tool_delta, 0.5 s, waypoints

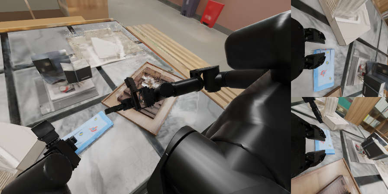R -119 619 403, -77 64 3, 51 59 63, 39. L -297 635 203, -44 82 37, 63 -1 78, 39. Camera 732, 10 75 65, 99 -13 0

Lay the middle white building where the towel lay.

R500500500500500500501 L482449494494509499501
